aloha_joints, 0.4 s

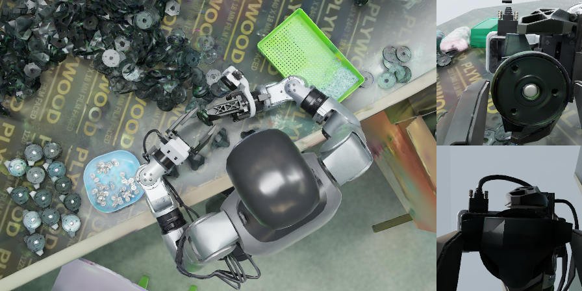R joints -27 -22 19 11 92 55 45, 218 29 158, 20 93 30, 10 28 -95, 60. L joints -4 24 3 -18 -21 -3 -70, 212 40 159, 25 -97 3, -95 -25 -17, 49. Camera 83 85 1195, 6 -4 -100, -51 -86 1
[-0.065, 0.421, 0.045, -0.312, -0.360, -0.047, -1.219, 0.60, -0.463, -0.381, 0.324, 0.190, 1.602, 0.962, 0.785, 0.73]

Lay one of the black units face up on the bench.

[-0.071, 0.416, 0.037, -0.312, -0.345, -0.046, -1.214, 0.40, -0.465, -0.382, 0.324, 0.189, 1.598, 0.959, 0.786, 0.96]
